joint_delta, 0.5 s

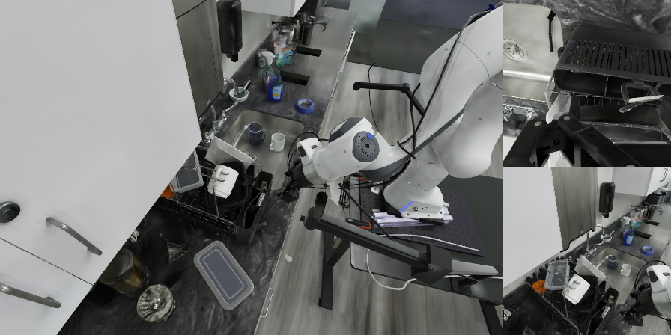R joints 6 -6 21 -144 -46 151 69, 488 193 402, 47 -20 -86, 12 98 -17, 78. Camera 479 675 1067, 15 -62 -77, -97 -24 0

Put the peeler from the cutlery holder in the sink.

R522647516621342437664499
